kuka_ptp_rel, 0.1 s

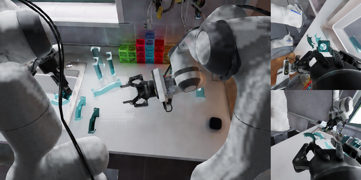R joints 5 32 11 -133 86 101 -3, 367 139 315, -24 97 -10, 92 26 31, 67. L joints 27 24 4 -117 -13 99 74, 375 395 302, -46 -48 -75, 45 61 -66, 48. Camera -106 -12 1117, 53 11 -84, 10 -99 -6

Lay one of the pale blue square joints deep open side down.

R: PTP_REL {A1 -0.74, A2 1.04, A3 0.30, A4 -0.45, A5 1.89, A6 -0.98, A7 0.34}
R: GRIP(67.0)
L: PTP_REL {A1 -0.03, A2 0.38, A3 0.11, A4 -0.39, A5 -2.63, A6 -1.62, A7 -0.32}
L: GRIP(8.6)
